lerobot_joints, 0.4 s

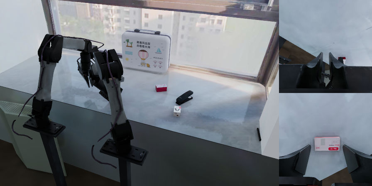R joints 47 111 71 -40 39 73, 312 -16 27, 55 -33 -77, -50 -87 2, 86. L joints -6 116 94 -70 0 -59, 352 164 75, -5 2 -100, 80 -60 -5, 16. Camera -645 -562 794, 78 31 -55, 37 -93 0
{"right_j1.pos": 46.8, "right_j2.pos": 111.2, "right_j3.pos": 71.0, "right_j4.pos": -40.0, "right_j5.pos": 38.6, "right_j6.pos": 72.9, "right_grip.pos": 99, "left_j1.pos": -6.0, "left_j2.pos": 116.3, "left_j3.pos": 94.0, "left_j4.pos": -70.3, "left_j5.pos": -0.5, "left_j6.pos": -59.3, "left_grip.pos": 18}

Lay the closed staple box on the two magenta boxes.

{"right_j1.pos": 46.3, "right_j2.pos": 111.1, "right_j3.pos": 70.1, "right_j4.pos": -38.8, "right_j5.pos": 38.2, "right_j6.pos": 72.1, "right_grip.pos": 100, "left_j1.pos": -6.0, "left_j2.pos": 116.3, "left_j3.pos": 94.0, "left_j4.pos": -70.3, "left_j5.pos": -0.5, "left_j6.pos": -59.3, "left_grip.pos": 18}
